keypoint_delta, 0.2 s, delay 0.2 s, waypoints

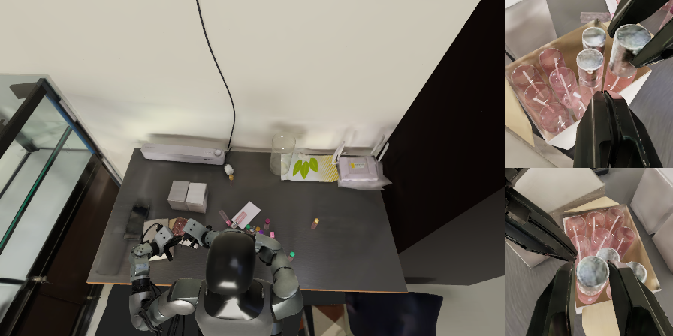R -228 984 365, -73 57 37, 44 -1 90, 22. L -265 1013 358, 66 52 54, 62 2 -79, 0. Camera 1103, 1 83 56, 100 -1 0

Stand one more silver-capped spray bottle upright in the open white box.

R501512502506500511497501491 L499502499498503498498504498
